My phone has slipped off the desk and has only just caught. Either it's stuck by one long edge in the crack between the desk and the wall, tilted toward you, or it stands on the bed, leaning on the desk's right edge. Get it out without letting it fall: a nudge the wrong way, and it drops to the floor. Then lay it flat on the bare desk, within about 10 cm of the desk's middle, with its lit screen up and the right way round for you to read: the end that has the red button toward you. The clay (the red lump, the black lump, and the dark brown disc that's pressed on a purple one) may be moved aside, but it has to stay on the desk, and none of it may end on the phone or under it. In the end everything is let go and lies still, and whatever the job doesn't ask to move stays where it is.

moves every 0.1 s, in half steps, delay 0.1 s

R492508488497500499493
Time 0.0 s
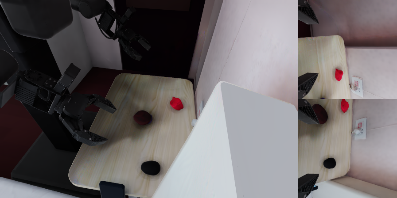C544 R477609325580560493492500400108e347535338 L503607432576556468464496407109e381537481

R486514478495500498493
R471530460490502498476e493482455
R464536448487502495479e494480442
R461540452488500497485
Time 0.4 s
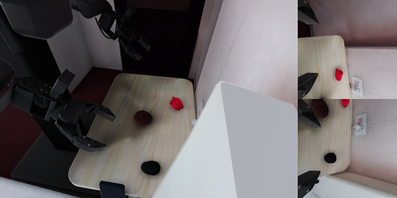C544 R475612320582556489490496401094e347534334 L503607432576556468464496407109e381537481

R463540451489502496473
R467540445487502495478e506500469
R466544443486502498483e509504461
R480528465493500499494
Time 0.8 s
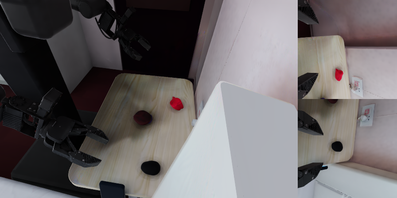C544 R468619309584551483488488401066e347533329 L503607432576556468464496407109e381537481

R483524472495500498480
R485522467491502495481
R482526464490502498485
R487520471494502496495e510508478
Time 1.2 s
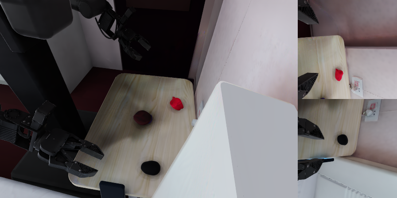C544 R464624303585549480487483402047e348534326 L503607432576556468464496407109e381537481

R491514475495500498500e511506475
R493514485496498500500
R495510489497500499492
R495510489497500499492
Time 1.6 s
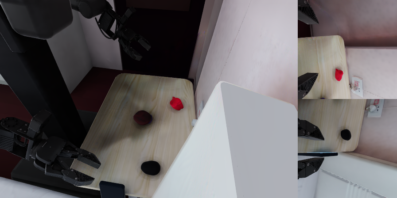C544 R463626298586546478486479403043e350536323 L503607432576556468464496407109e381537481

R495510489497500499494
R495510489497502499500
R495508489497502499500
R497504493e505502487
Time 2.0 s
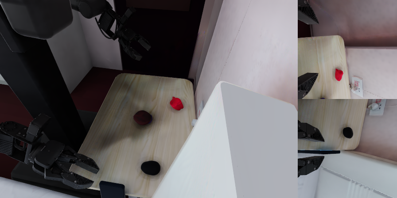C544 R462628296586545477486478404037e351537323 L503607432576556468464496407109e381537481

R498502496e504500485
hold
hold
hold
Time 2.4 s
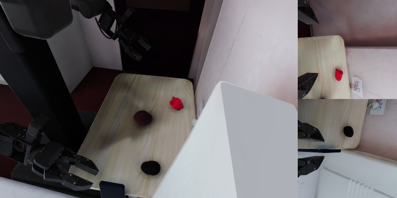C544 R461629295586545476485477404037e351537322 L503607432576556468464496407109e381537481

hold
R507502497
R516502493
R531506486501498497500
R541508484
R544512485502500499495
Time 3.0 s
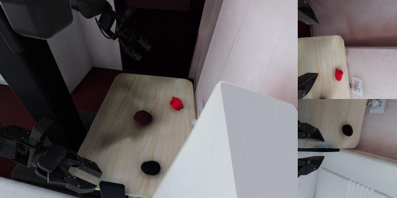C544 R465630293586545477485478404037e353540320 L503607432576556468464496407109e381537481

R541514488502500499495
R530512493500500500495
R522510495
R511506500500498500468
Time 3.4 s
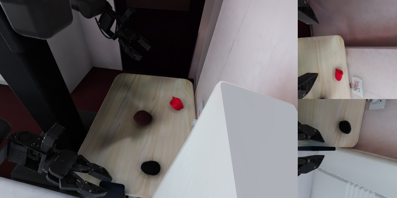C544 R472632291586545477485479403032e357544319 L503607432576556468464496407109e381537481

R504502498500498500469
R500500500500500500479
R500500500500500500490
R500500500500500500490
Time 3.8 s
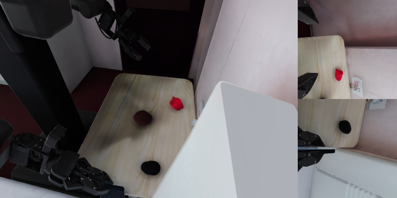C544 R473633291587545477486479403011e358545319 L503607432576556468464496407109e381537481

R500500500500500500490
R501482502
R502466504
R501436502
R501418502
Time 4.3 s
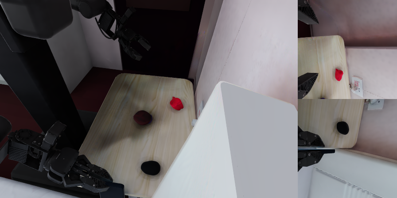C544 R473628292586545478486479403011e356542318 L503607432576556468464496407109e381537481

R502410504
R500412504
R500412504
R501410506
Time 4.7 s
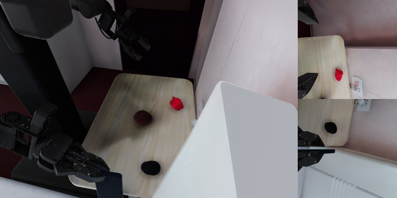C544 R473612293586545477486479403011e350532316 L503607432576556468464496407109e381537481

R502426504
R501444502
R500472500
R502488499
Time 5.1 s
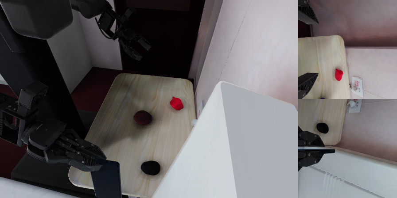C544 R473600294586545478486479403011e346524315 L503607432576556468464496407109e381537481

R501496497
R501496497
R501496497
R501496497
R502496499
R502496499
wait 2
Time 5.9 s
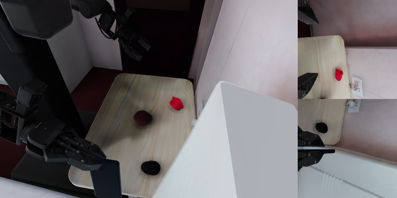C544 R473599294587545477486479403011e346523315 L503607432576556468464496407109e381538481

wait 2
R511492510503496501490 L502498486500504500500
R523482518505492502490 L505494472498508501500
R539470529511486504490 L509490450496512500500e534516531
R549466535514482507490 L511488436495516498500e541522534
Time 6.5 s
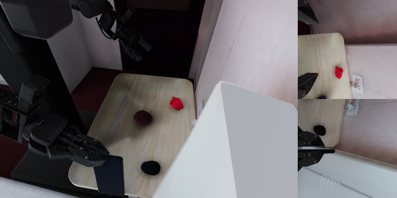C544 R476597296586547482490482402011e347523313 L503607428575557465461495408109e383539482

R551462536511482506490 L510488434495518498500
R556462538511482506490 L509488431496518500500
R558466542516480506490 L511488427496518500500
R562464540515480504490 L513486422493518499500
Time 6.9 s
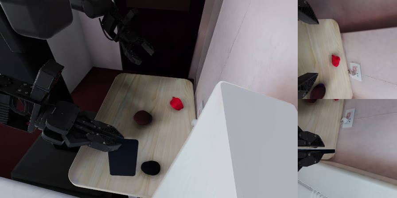C544 R485592305584554498503493400011e352524304 L505605415570556455451492413109e390544486

R560470537514482507490 L514488424493518499495
R561476539516482506490 L512492423495518498495
R563476538516482506490 L511492425495518498495
R561484534517482508490 L510494423496518500500
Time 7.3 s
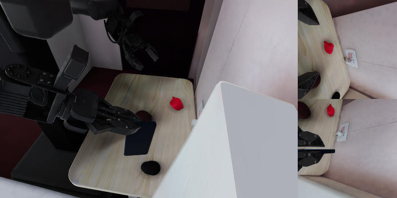C544 R496587314580558516515507401011e363529293 L507603400564553445440489420105e399552484

R561486534517482508490 L512496424496518500500
R559490535517484508490 L512494424495518498500
R557494536517484508490 L511496425495516498500
R558498538519484509490 L510498423496516500500
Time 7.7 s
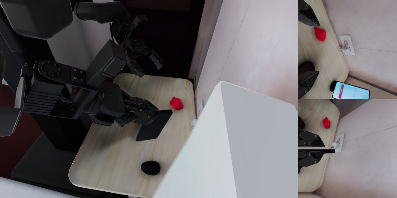C544 R507586321573560533526521406011e379533283 L509603386557551436431487429103e409560481

R556500537519486509490 L510498423496516500500
R555502535517486508490 L512498424495516498500
R552504534517486510490 L510500423495518498500
R550504533517488508490 L509502426496516500500e561522475
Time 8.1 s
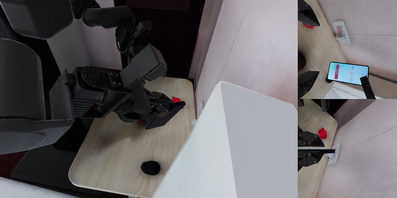C544 R517587329565559548533535413011e395536278 L510603371549549428423485438103e419565475

R533500520511494504490e545524508 L508500455497510499500
R519500513508496503490 L507500462497508499494
R514502511507496501490 L504502459498508501494
R513502510505496502490 L505500456497508499495
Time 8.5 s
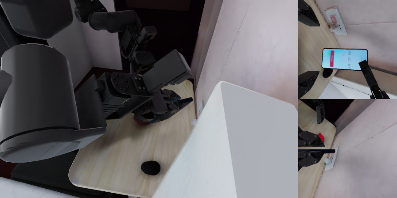C544 R523587333560557556536543417011e404539279 L512604361544547423419484444101e427568472

R509502509 L504500465497508499500
R508500508503498503490 L503500472498506501500e531502497
R506502508 L504498479e529502500
R503502507 L503500483499504498500
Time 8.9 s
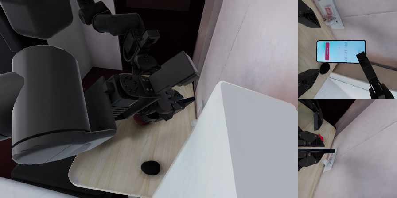C544 R524587334559557557537544418011e407540279 L512604354540546421417482448097e432569469

R501500506 L502502484
L502502486500504500500
L502500484
L502500484497504499500
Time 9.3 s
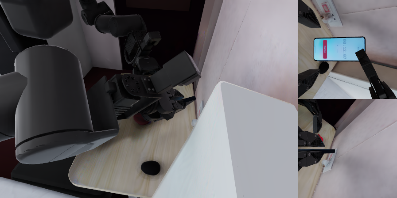C544 R525587334558557558537545418011e408541279 L513604352538546420416483449097e436570468

L500500489e517498503
Le514498507
hold
hold
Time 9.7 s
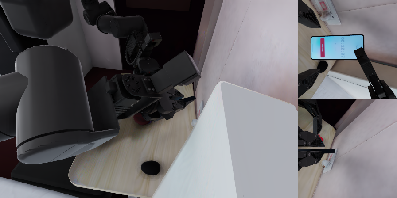C544 R525587334558557558537545419011e408541279 L513604350537545419415482451097e437570468

hold
L502504495494498496500
L506510489486496493500
L503524483476494491500
L505528478471492489500
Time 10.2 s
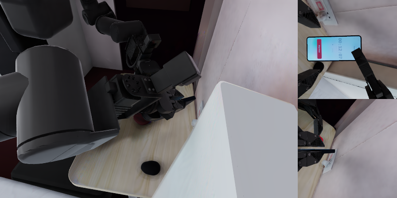C544 R525587334558557558537545419011e408541279 L515604348541536416415483451097e436570468

L499528487484494494500
L501520487493498499500e515502493
L507508482495498498500e526502495
L510510483497500497500
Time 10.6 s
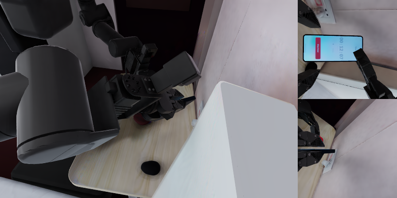C544 R525587334558557558537545419011e408541279 L516608345546524414416481450097e434570465

L506506484
L506502489496500500500
L506500489497500499494
L505504487500500500494e526500499
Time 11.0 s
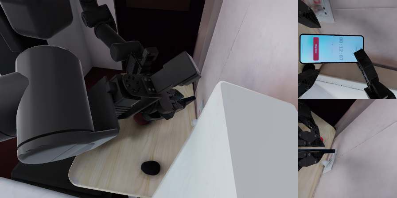C544 R525587334558557558537545419011e408541279 L517609342546522414416481450097e437571463

L506500484500500500495e531498501
L506502489
L504500494500500500460
L502500499500500500460
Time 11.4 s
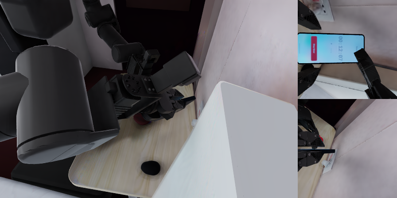C544 R525587334558557558537545419011e408541279 L518610340546522414416481450089e441571462

L499498498498500501460
L499498498500500500460
L500498500500500500460
L500498500500500500460
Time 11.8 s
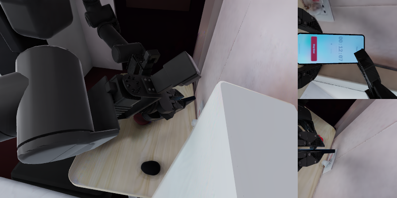C544 R525587334558557558537545419011e408541279 L518610340546522414416481450075e441571462

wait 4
R499500498502500499526
R499500498502500499526
R495500494500500500522
R492496488498500501508
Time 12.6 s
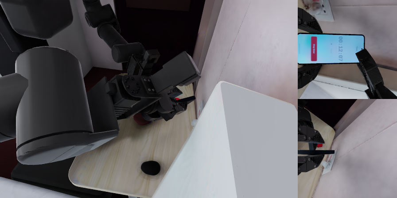C544 R525587335558556559537546419031e407540279 L518610340546522414416480450075e441571463

R483486481 L499502503503496503490e512496512
R476478476 L496504506505494506490e512496517
R471476469 L484506514512492512490
R470474467 L478510521519488518490
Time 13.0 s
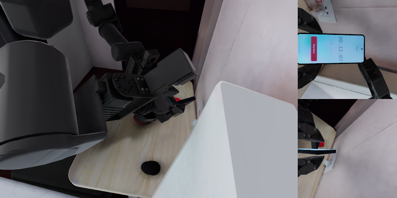C544 R521583331558556559537546419036e404537277 L518611341548527417418479446075e442570464

R475480474 L475510527522484521490
R481486482 L477508532523482523490
R490494491 L474508536521482523490
R497500497 L474508536521482523490
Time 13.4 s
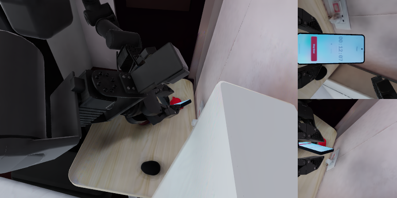C544 R517580327558557558537546419036e400532275 L512614347551549429429478434075e438570466

L474512540523482523490e487502486
L473512543523482523490e490504483
L475514546523482523490
L474514549521482523490
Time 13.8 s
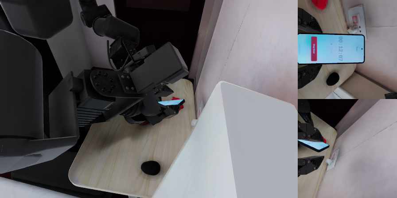C544 R517580327558557558537546419036e400532275 L506618356549568446442480421075e435571462

L472518554521482523490
L471520559523480523490e481502471
L470522561523480523490e486500473
L469524564523482523490
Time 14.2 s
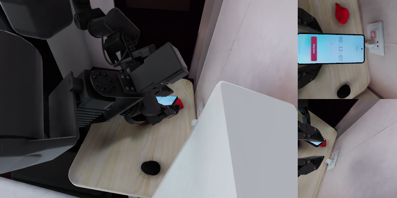C544 R517580327558557559537546419036e400532275 L500621368543583465456486412075e430572455

L480516539514488516490
L478518538514490516490e496500491
L472522556519486518490e498500495
L482520548515488513490
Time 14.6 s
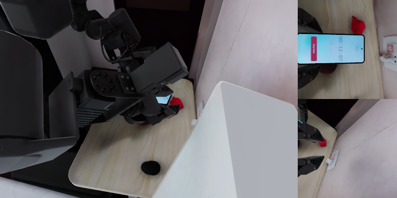C544 R517580327558557559537546419036e400532275 L495625378534592480466492406075e427572450

L481526541513490514490
L476530544514490516490e504500509
L482524534509492511490e513502525
L491530519506498504490
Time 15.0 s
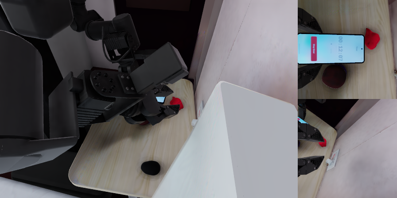C544 R517580327558557559537546419036e400532275 L491629386526596491473498404075e427571450

L494532507503500503490
L495532509e521500528
L498522505503498501490e527500532
L500520504
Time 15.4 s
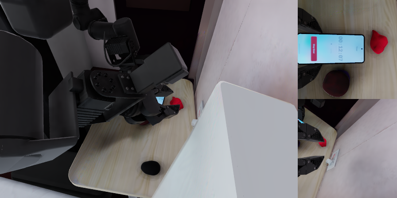C544 R517580327558557559537546419036e400532275 L490635388525597493475499403075e429572455

L497518499
L499518503
L499516503e521498522
L499516503e524498524
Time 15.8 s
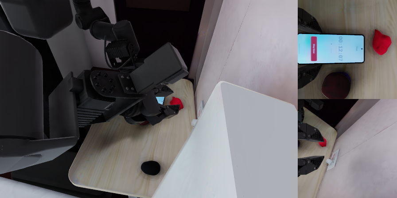C544 R517580327558557559537546419036e400532275 L490638388525597494475500403075e431571458

L501514502
L498510501
L499506503
L499504503e508500508
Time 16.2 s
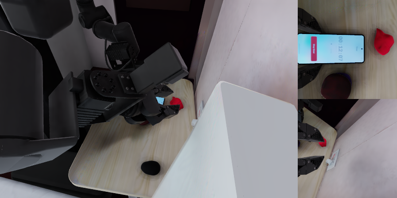C544 R517580327558557559537546419036e400532275 L490640388525597494475500403075e434571460

hold
hold
hold
hold
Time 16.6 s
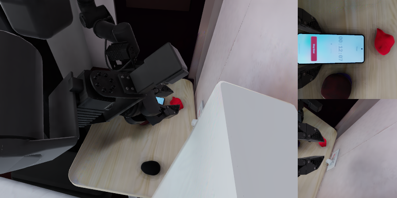C544 R517580327558557559537546419036e400532275 L490640388525597494475500403075e435571461

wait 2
L500502500
L500504500
L502502499500500500515
L502502499500500500515
L500500500500500500513
L497502499500500500506
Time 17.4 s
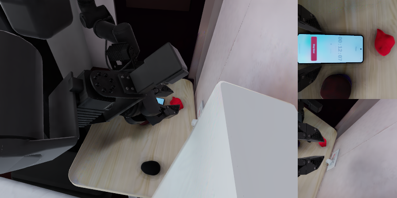C544 R517580327558557559537546419036e400532275 L490641389525597494475500403085e435571461

L497502499e507498506
Le508498508
hold
hold
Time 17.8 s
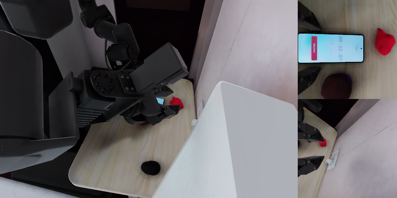C544 R517580327558557559537546419036e400532275 L490641388525597494475500403088e436571462

L500490500
L498480501
L501456502498502496500
L503438501497502493500
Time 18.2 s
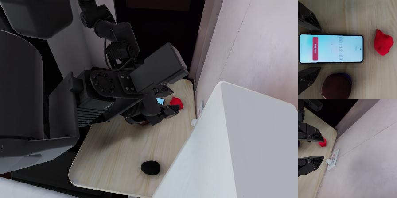C544 R517580327558557559537546419036e400532275 L490638389525597494475501403088e436571462

L507424506495500483500
L506418508493500475500e481490541
L501434508495500478500e484490538
L496454502495502485500
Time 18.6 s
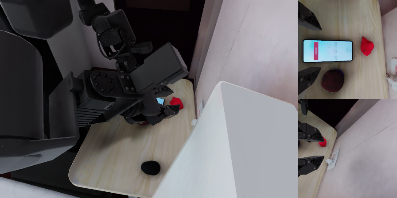C544 R517580327558557559537546419036e400532275 L492623390538592491475501403088e433570467

L496478502499500492500
L496494500
L496500500
hold
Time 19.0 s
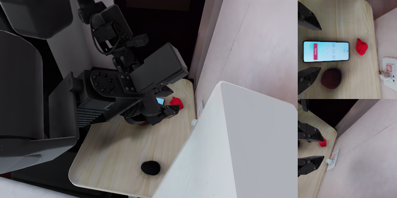C544 R517580327558557559537546419036e400532275 L492619390543590490474502403088e431569469

hold
hold
hold
hold
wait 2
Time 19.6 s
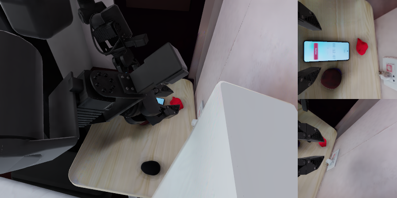C544 R517580327558557559537546419036e400532275 L492619390542590490474501403088e431569469

hold
hold
hold
hold
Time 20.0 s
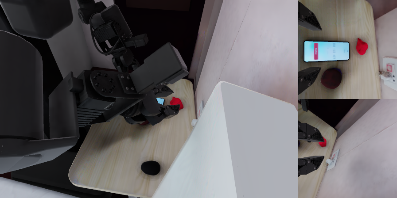C544 R517580327558557559537546419036e400532275 L492619390542590490474501403088e431569469

hold
hold
hold
hold
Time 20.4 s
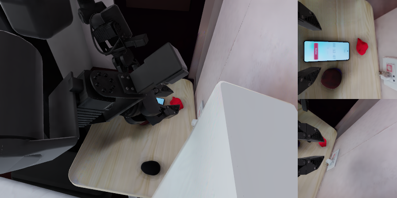C544 R517580327558557559537546419036e400532275 L492619390542590490474501403088e431569469

done
